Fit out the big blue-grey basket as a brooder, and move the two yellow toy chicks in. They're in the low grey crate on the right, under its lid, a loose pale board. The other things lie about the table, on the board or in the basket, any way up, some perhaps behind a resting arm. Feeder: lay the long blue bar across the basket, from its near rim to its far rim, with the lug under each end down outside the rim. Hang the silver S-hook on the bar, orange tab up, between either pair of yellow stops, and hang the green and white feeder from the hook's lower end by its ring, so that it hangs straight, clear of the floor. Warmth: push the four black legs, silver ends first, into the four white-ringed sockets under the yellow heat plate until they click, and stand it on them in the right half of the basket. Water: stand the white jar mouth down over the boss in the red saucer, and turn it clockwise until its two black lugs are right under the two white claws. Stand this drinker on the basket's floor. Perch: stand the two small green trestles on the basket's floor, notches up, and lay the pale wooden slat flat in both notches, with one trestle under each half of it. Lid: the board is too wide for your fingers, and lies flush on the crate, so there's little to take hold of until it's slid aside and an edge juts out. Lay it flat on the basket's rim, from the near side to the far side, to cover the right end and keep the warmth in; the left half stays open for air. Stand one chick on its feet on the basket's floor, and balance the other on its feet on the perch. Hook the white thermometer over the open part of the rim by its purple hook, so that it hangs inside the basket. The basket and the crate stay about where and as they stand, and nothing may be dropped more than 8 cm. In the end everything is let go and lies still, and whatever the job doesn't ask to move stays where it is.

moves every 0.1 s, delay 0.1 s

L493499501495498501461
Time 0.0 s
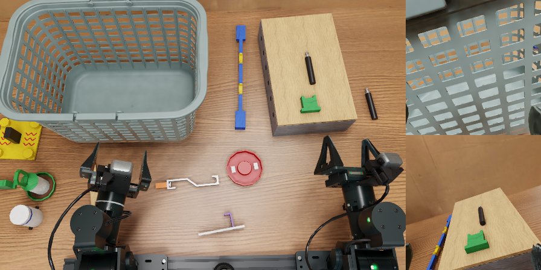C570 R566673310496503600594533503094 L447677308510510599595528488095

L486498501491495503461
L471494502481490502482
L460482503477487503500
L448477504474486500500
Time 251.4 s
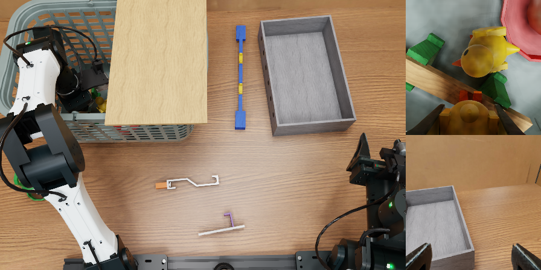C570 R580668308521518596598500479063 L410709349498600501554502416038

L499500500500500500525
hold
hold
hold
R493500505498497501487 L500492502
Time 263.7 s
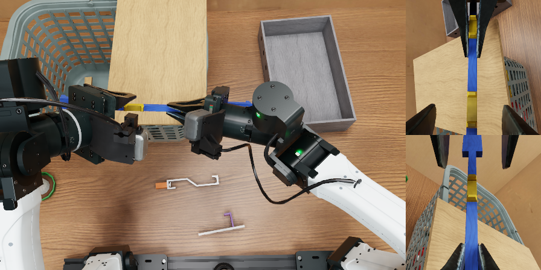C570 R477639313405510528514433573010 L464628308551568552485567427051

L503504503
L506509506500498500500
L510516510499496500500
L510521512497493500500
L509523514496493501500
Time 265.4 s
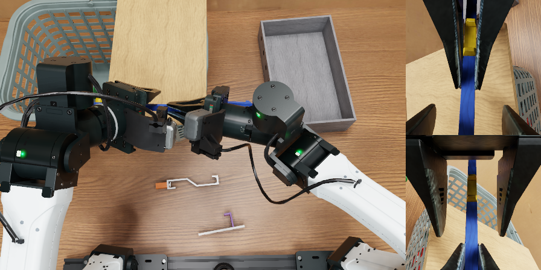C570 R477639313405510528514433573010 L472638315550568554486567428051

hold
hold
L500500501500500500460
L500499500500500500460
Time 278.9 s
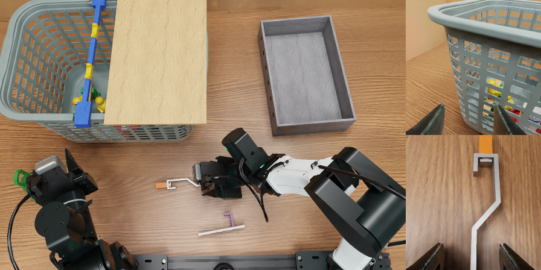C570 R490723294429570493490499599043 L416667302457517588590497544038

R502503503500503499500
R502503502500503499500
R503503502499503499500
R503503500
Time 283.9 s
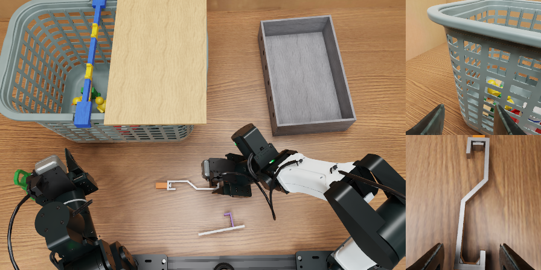C570 R498718296433574496494501600044 L416667302457517589590497544038

R506485498501497505500
R501490497500497505500
R499493495499497504500
R499495495498498503500
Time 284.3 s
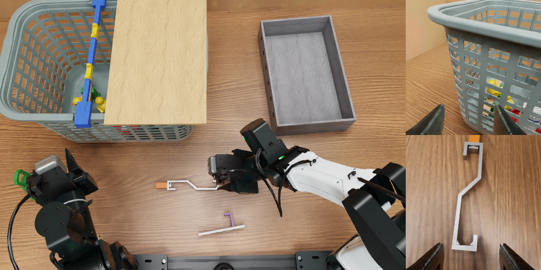C570 R500715297432573496493499600044 L416667302457517589590497544038

R499495495498498503500
R499494496498498504500
R499495497499498503500
R500496497
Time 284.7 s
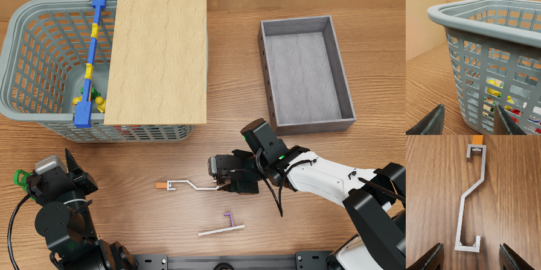C570 R499714296431572494492500600044 L416667302457517589590497544038

R500498498
hold
hold
hold
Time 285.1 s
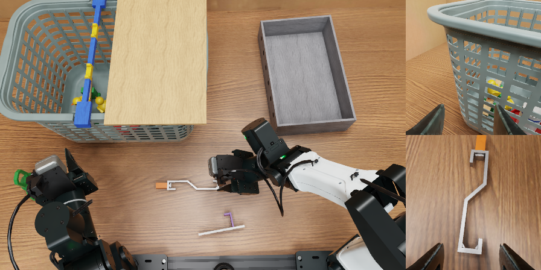C570 R499714295430571493491500600044 L416667302457517589590497544038

hold
R497502500499503503521
R493502501499504506521
R487500498497507512510
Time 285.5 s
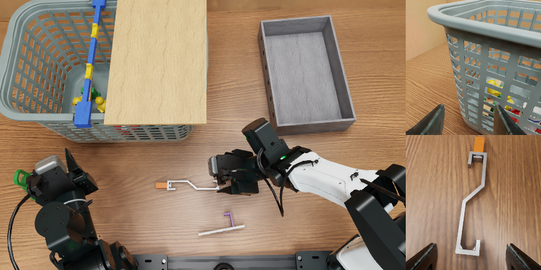C570 R498713296428569495491497600059 L416667302457517589590497544038

R483498494494508516500
R481502489490507515500
R480507485487505511500
R482514484487503505500
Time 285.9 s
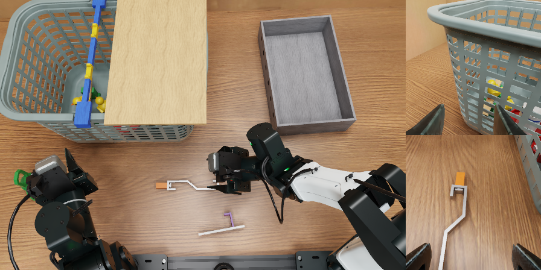C570 R492709299415553505499490599064 L416667302457517589590497544038

R485516487489502501500
R491514491491502499500
R496512493493501498500
R498510496495501498500
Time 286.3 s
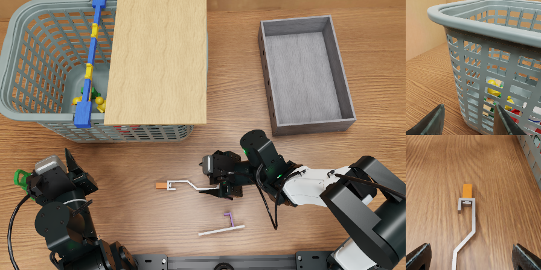C570 R488711297413549502500496600064 L416667302457517589590497544038

R498509496496501498500
R498509496497501498500
R498509496497501498500
R498508497
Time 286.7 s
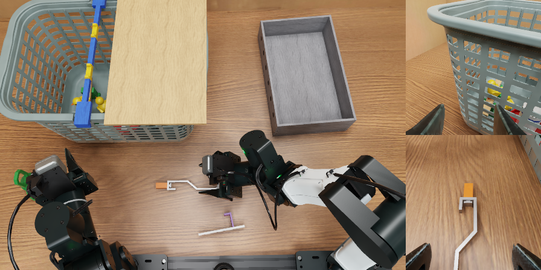C570 R488711296413549501501498600064 L416667302457517589590497544038

R499506499
R500503500
hold
hold
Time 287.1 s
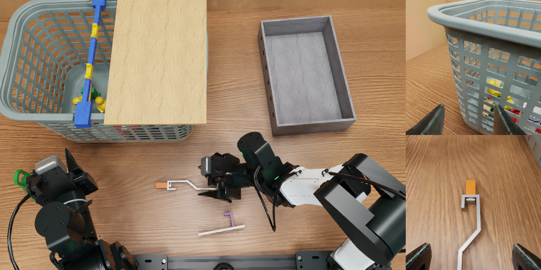C570 R487713295414550501502500600064 L416667302457517589590497544038

hold
hold
R495503499
R489506499
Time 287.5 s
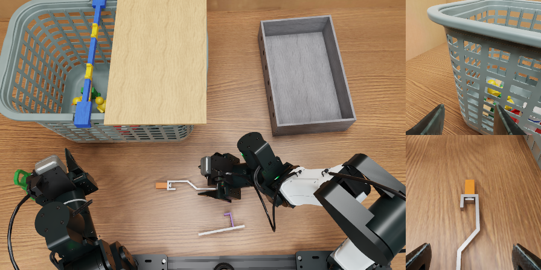C570 R487713296414550502502500600064 L416667302457517589590497544038

R481512499
R474514501499499500500
R470512505
R469507509
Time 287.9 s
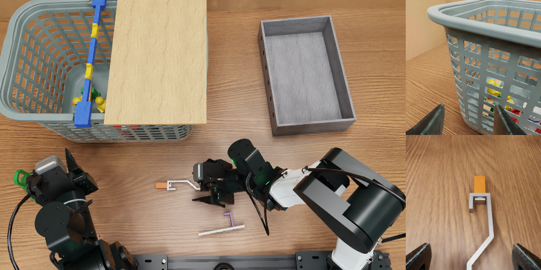C570 R482719293414552499499501600064 L416667302457517589590497544038

R470505510
R471506509502502502500
R475504509502502502500
R480503508
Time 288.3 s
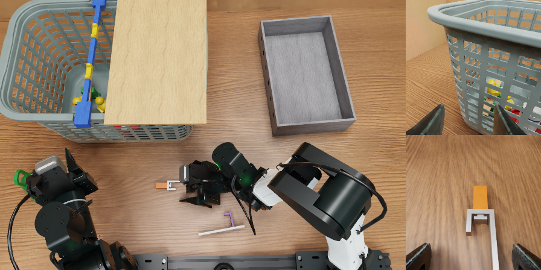C570 R474723293414551499499501600064 L416667302457517589590497544038

R488502508
R493502507
R496502507
R496502507
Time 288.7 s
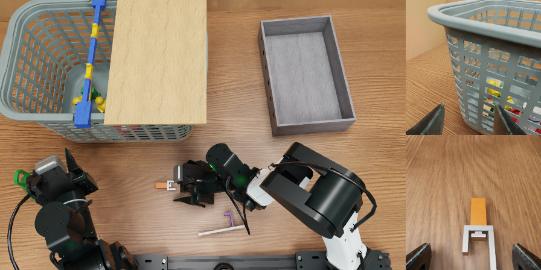C570 R471723294413549499499500600064 L416667302457517589590497544038

R496502506
R497502505
R499502503
R500501502
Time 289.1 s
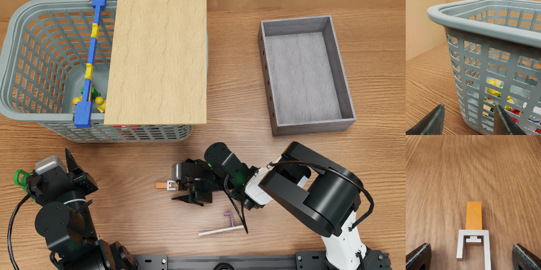C570 R470723295413549500500500600064 L416667302457517589590497544038

R501502501
hold
R501500501
R501499501
hold
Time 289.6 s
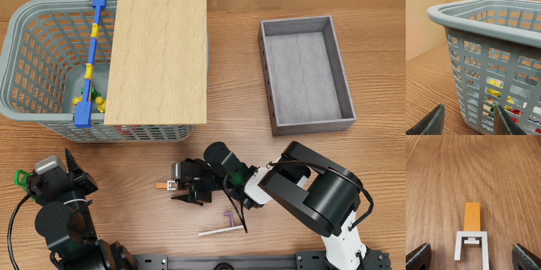C570 R470723295413549500500500600064 L416667302457517589590497544038

hold
hold
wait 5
R501499500500500499460
R501499500500500499460
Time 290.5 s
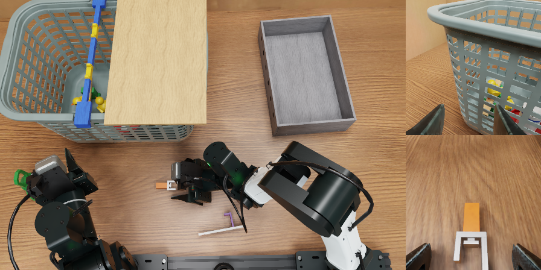C570 R469723295413550500500500600044 L416667302457517589590497544038

R502499499500500499460
R502498499501500500475
R503498499501500500476
R503498499500500500476
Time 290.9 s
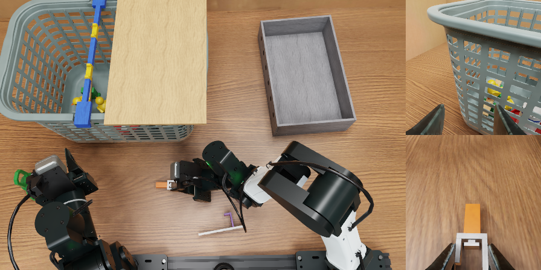C570 R469723295413550500500501600024 L416667302457517589590497544038

R503498499500501500476
R503498499
R503498499
R503498499
R503498499
R502498499
R502498499
R501499499
hold
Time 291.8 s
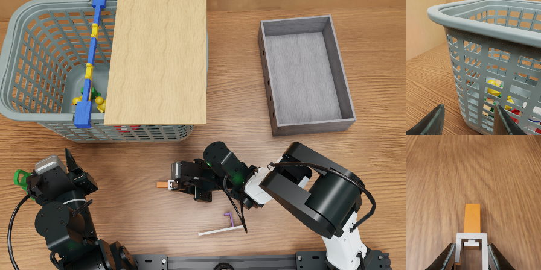C570 R470723295414550501501500600024 L416667302457517589590497544038

hold
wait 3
R499494500 L507493501496505499516
R499489500 L513486502493509499516
R504476498498501501490 L528468502489519498508
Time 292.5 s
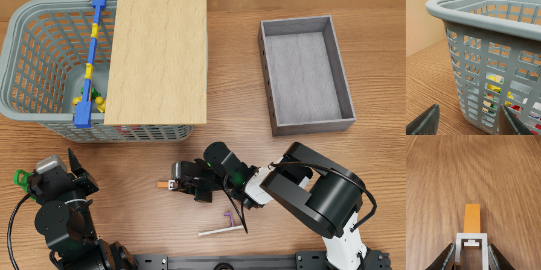C570 R470722295414552501501501600024 L417670302460525588591497542053

R508465496495503502490 L541451502489527498500
R511445497492507509490 L551441505490535494500
R511431499490510514490 L555439507491538491500
R515426499485513518490 L555439511492540485500
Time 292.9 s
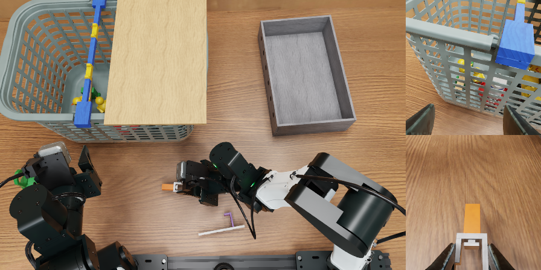C570 R475713292414551502506507600024 L428659302484543589598494520053

R517425498482513520490 L554438514494541481500
R516426496477512523490 L550438516497539476500
R513425496474511525490 L547438516499537472500
R508425498470508527490 L543438513501533467500
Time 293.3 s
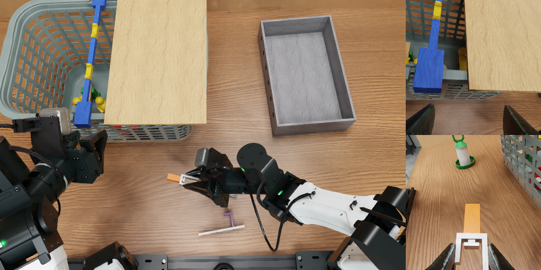C570 R481690292406533510519523595024 L443644306529557577594470487053

R504425500468506528490 L539437512502530464500
R500421507466504529490 L534438511503526461500
R499418512465504530490 L530438510503523459500
R496420521464503530490 L525442509503518462500
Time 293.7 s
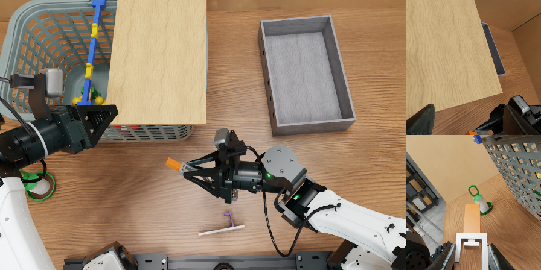C570 R482665293401504515514558580024 L454630312572542555564428471053

R493418528465502530490 L520448510503513466500
R492419535467501530490 L519461506504509475500
R490424539469500529490 L518471502503506482500
R486431541473498528490 L515480497499503487500
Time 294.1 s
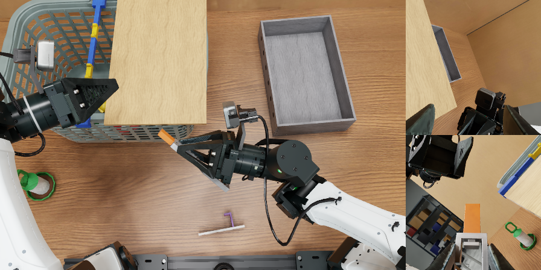C570 R480643299404481518496579561024 L458621317584522549543418463053

R484435541477497527490 L513488492495502490500
R485449534482496522490 L509490491494501492500
R488460527486497517490 L507492492496501494500
R493472517492498511490 L505493493498502495500
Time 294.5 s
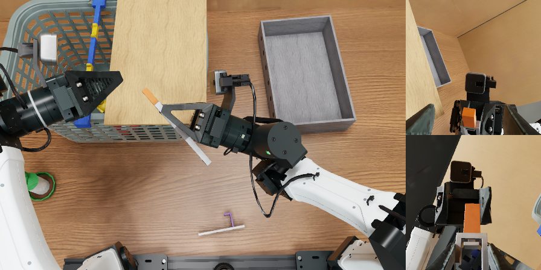C570 R475628310410463523475587542024 L460618318586518548538415464053

R497478510497499507490 L505494492499502496500
R499482506501499505490 L504493492501502497500
R499483504503500505490 L504493493502502497500
R499483504504500504490 L504494494502502498500
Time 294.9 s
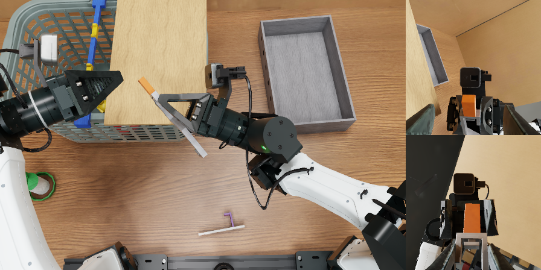C570 R474625312411461524470589535024 L461618318586517547536413465053

R498484505504501504490 L503495495
R499487504503501503490 L501498498
R500492503
R500497502
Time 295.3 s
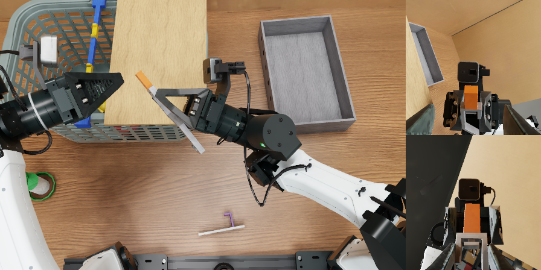C570 R474622313413457523467587537024 L461617316587515546534413465053

hold
hold
hold
hold
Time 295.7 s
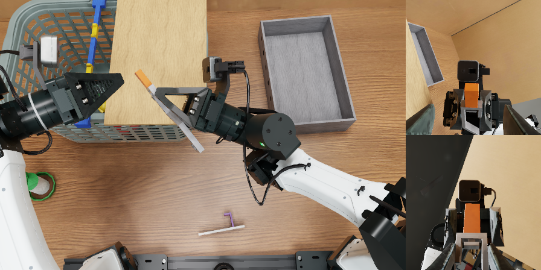C570 R474622313413457524467587537024 L461617316587515546534413464053

hold
hold
hold
L502500501
L504501501499499500500
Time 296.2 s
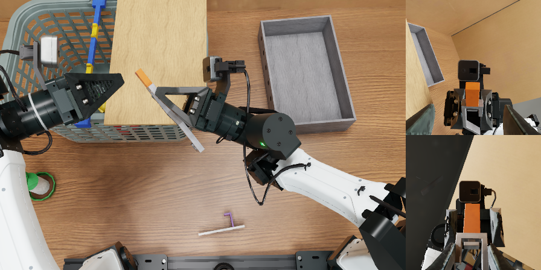C570 R474621313413457524467587537024 L461617316587515546534414462053

L509503502498498499500
L513506500494497497500
L517509502490497495500
L518511506487496495500
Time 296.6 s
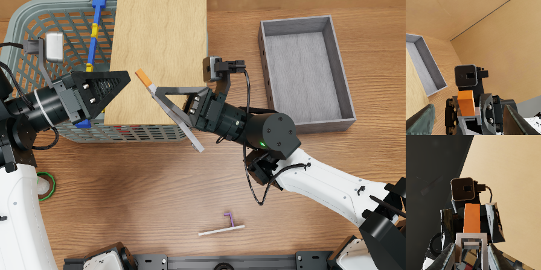C570 R474621313413457524467587537024 L465615317588512546536419453053

L515512509485495495500
L510512511486494496500
L504510509489494497500
L500508506492495498500
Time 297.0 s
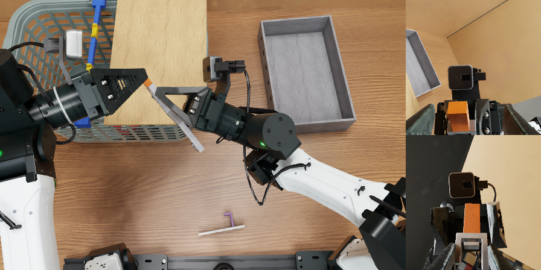C570 R474621313413457524467587537024 L471617319588512545533415459053

L498506504495495499500
L498505503497496500500
L498505502497497500500
L499505502497497500500
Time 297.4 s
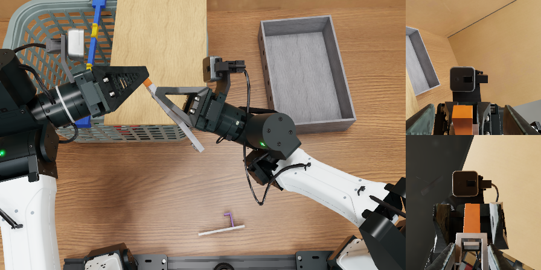C570 R474621313413457524467587537024 L471617319588513546533414462053

L499505502498497500500
L499503501
hold
hold
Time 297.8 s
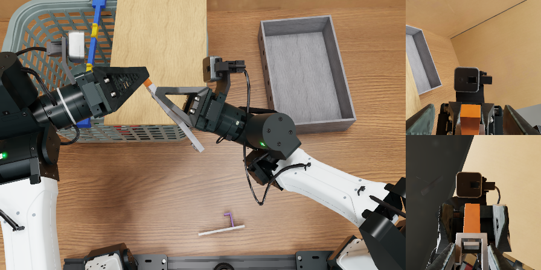C570 R474621313413457524467587537024 L470619320587514548534413464053

hold
L500500500500501500460
L500500500500501500460
L500500500500501500468
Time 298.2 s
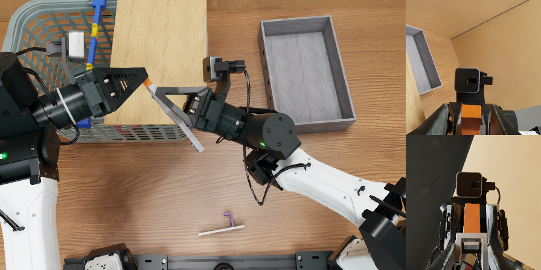C570 R474621313413457524467587537024 L470619320586514548534413465024

L500500500500501500485
L500500500500501500487
L500499500500501500487
L500500500500501500487
hold
